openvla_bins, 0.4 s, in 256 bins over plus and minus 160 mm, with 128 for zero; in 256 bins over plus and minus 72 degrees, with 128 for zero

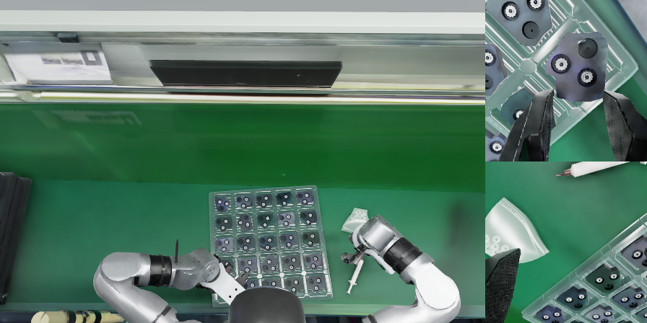R 280 208 957, 2 37 93, -68 68 -26, 82. L -51 311 972, 20 52 83, -65 71 -28, 32. Camera 1057, -1 -37 -93

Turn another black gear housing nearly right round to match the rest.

128 128 128 128 128 128 254 136 124 129 129 155 196 83
